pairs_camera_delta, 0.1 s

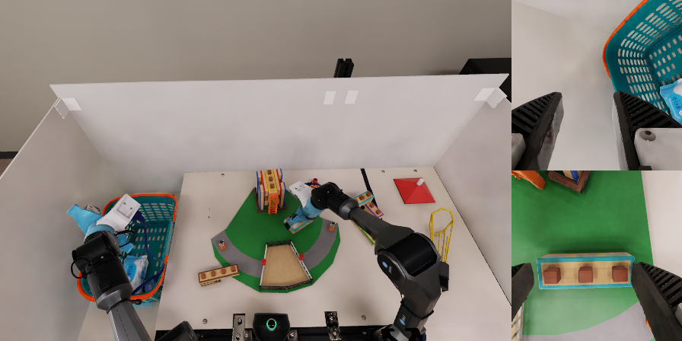R 165 171 947, -12 44 89, 84 -43 32, 88. L -403 129 703, -46 -11 88, 61 68 40, 43. Camera 905, -1 -63 -78

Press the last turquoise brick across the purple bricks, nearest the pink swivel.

R: position x=+2 y=+3 z=+5 rotation rx=-0.1 ry=+0.1 rz=-0.4 grip=+1 | L: position x=+0 y=+0 z=+0 rotation rx=+0.0 ry=+0.0 rz=-0.1 grip=+1
